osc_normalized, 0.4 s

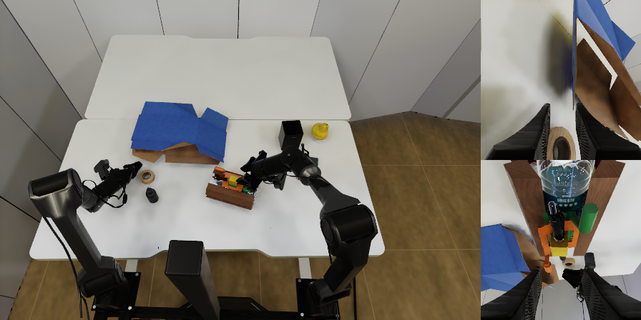R 336 -63 161, 17 63 -76, -96 26 1, 38. L 419 337 47, 85 -38 -38, 5 -65 76, 23. Camera -144 -48 997, 54 0 -84, 4 -100 3

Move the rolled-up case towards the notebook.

[-0.004, 0.006, -0.001, 0.007, 0.013, 0.005, 0.23, 0.016, 0.013, -0.010, -0.040, 0.004, 0.009, 0.51]
